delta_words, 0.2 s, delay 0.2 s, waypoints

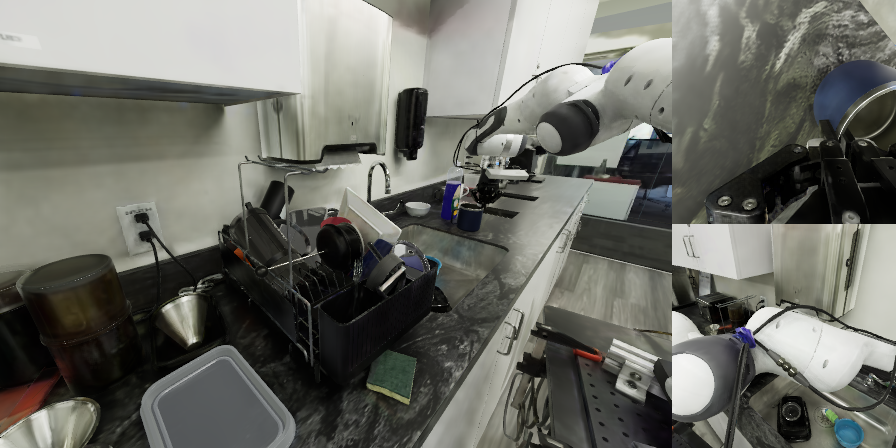R 594 311 1010, -4 100 3, -100 -4 4, 6. Camera 402, 0 34 94, 100 1 0

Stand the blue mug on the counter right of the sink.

R left 2 ccw 1 tipleft 1 close 6
